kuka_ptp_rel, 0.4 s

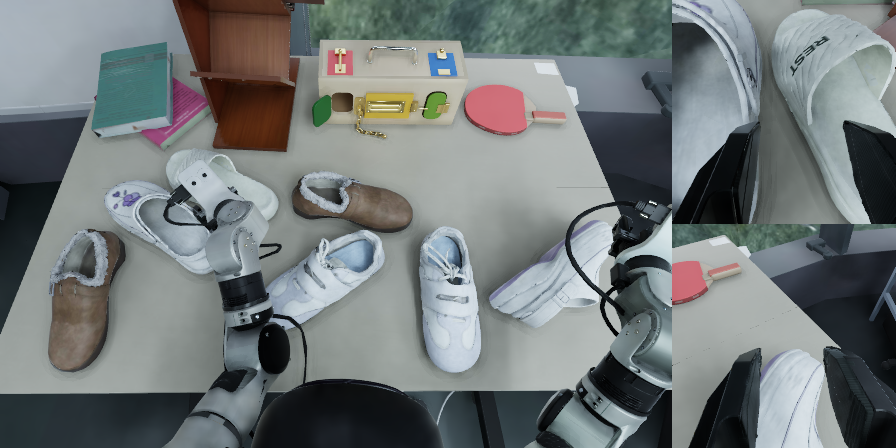R joints -42 -51 -33 8 31 67 -4, 374 -417 196, 84 -41 -36, -44 -90 0, 34. L joints -67 -2 36 17 -3 54 50, 430 259 108, 55 61 -58, 75 -66 3, 43. Camera 89 6 688, 47 3 -88, 7 -100 0

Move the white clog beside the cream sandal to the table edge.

R: GRIP(34.4)
L: PTP_REL {A1 2.52, A2 0.36, A3 0.73, A4 1.03, A5 0.82, A6 -5.73, A7 -1.32}
L: GRIP(43.0)
